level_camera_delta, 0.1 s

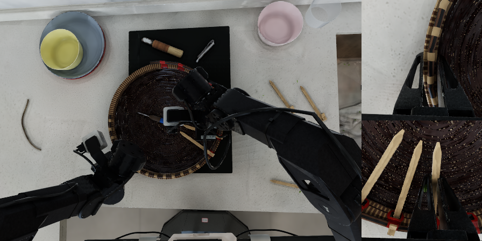R -16 656 38, -25 97 0, 0 0 100, 7. L -239 658 -44, -24 88 40, 86 0 51, 14. Camera 706, -10 99 5, 100 10 0

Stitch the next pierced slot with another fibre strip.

R493500499501499502493 L500500500500500500486
